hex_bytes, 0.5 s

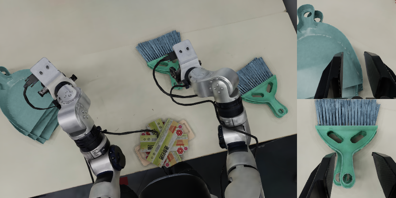R 91 854 340, -26 78 57, 91 -1 42, 48. L -271 797 288, -58 56 59, 71 0 70, 27. Camera 937, 0 96 27, 100 0 0

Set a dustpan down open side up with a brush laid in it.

7FE7F780E8097CA7F86CE8398188A79D86CF680ADB
